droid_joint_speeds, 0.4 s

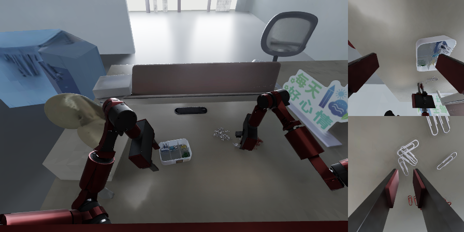R joints 152 -69 -128 -61 46 108 -51, 579 -351 16, 0 1 -100, 94 -33 0, 23. L joints -110 -116 128 -108 -10 125 -141, 448 72 127, 0 -34 -94, 100 1 0, 92. Torso joints 554. Base. Head 0 45. Camera 92 -5 717, 71 0 -71, -1 -100 -1

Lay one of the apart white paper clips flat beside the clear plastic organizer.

[-0.06, -0.04, 0.12, 0.02, -0.14, 0.01, -0.08, 0.77, 0.00, 0.00, 0.00, 0.00, 0.00, 0.00, 0.00, 0.01, 0.000, 0.000, 0.000, 0.000, 0.00, 0.00]
